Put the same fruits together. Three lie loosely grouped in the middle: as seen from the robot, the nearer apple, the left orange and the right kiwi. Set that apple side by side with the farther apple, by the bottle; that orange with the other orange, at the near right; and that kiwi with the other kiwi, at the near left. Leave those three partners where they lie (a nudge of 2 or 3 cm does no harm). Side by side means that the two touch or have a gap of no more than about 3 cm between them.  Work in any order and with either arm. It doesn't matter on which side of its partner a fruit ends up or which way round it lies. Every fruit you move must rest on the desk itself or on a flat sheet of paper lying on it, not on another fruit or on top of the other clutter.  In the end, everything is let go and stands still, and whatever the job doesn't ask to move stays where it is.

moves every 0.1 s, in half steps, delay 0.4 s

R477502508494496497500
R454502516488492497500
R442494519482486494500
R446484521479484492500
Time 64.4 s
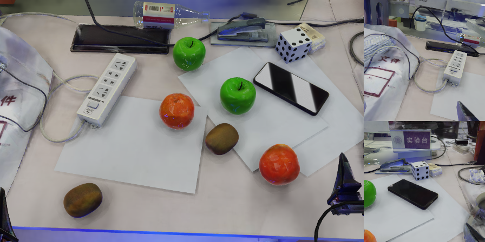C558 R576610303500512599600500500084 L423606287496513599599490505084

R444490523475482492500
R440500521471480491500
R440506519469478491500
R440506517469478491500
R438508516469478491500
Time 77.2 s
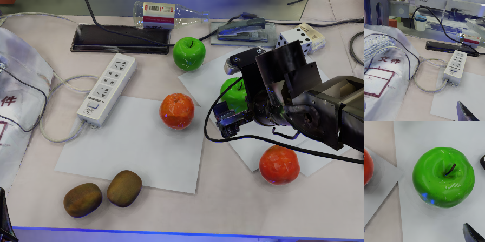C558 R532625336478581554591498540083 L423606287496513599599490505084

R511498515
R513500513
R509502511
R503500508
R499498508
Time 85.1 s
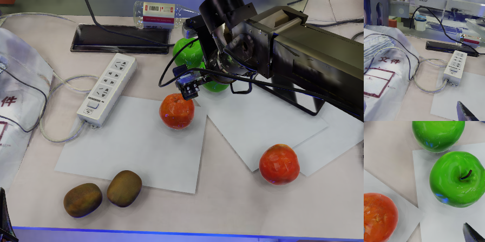C558 R514620349480587545591499542083 L423606287496513599599490505084

R486506477496504496500
R484506476
R488504481496502498500
R493504485
R495504488
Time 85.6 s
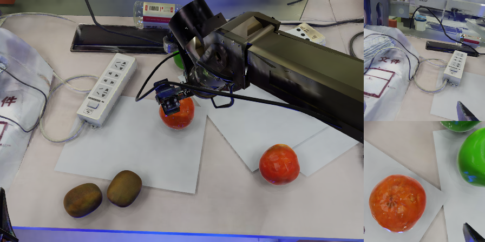C558 R507621340484591539591498541083 L423606287496513599599490505084

R493504487
R495506486496502498500
R495506486
R499506490
R500504496
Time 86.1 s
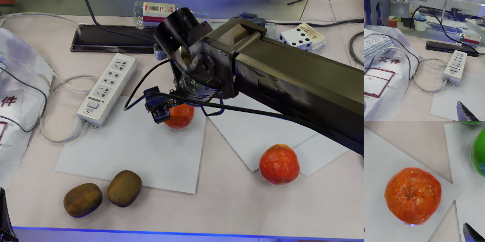C558 R503621336485591538592498540083 L423606287496513599599490505084

R504502500
R504502500
hold
hold
hold
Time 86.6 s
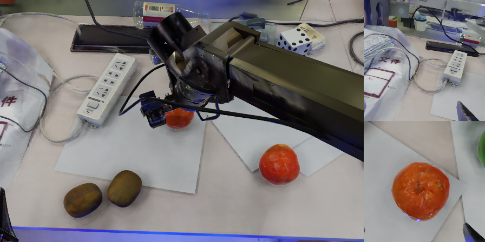C558 R502622334485592537592499540083 L423606287496513599599490505084

hold
R497522510
R494542522
R489562529
R489568531
R490542521
R491532515
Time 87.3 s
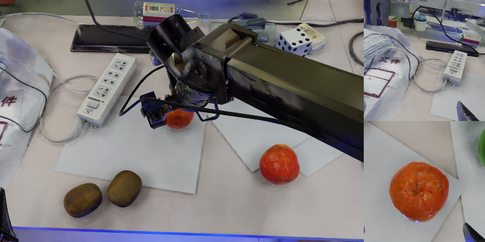C558 R502624335486592537592498539083 L423606287496513599599490505084

R489532515
R491536515
R493530511
R493512507
R494504503
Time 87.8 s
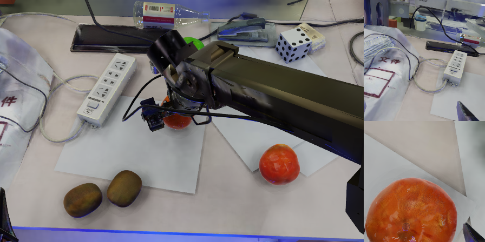C558 R500636340487592537592498538083 L423606287496513599599490505084

R496498502500498502473
R496498502500498502473
R496500500500498502482
R498500500500498500483
R498500500500498500483
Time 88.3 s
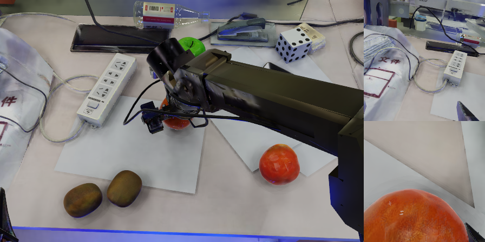C558 R500641342487592537592497538079 L423606287496513599599490505084

R502474496500502500490
R505448492
R516432477502516500490
R525424466502528500490
R536436453500538500490
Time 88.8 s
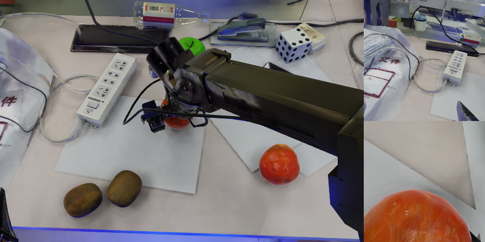C558 R499641342487592536592498539074 L423606287496513599599490505084

R545448446498542498490
R549454444500544498490
R549452446502544498490
R549452446500544498490
R551454446500544498490
